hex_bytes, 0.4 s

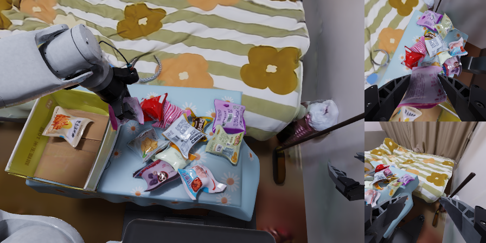R 427 655 131, -27 57 77, 94 0 33, 79. L -147 658 293, 28 96 -2, 31 -11 -94, 59. Camera 881, 0 94 35, 100 0 0

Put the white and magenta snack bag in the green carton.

8008008008008008000002519BA6C66A5872AE045D
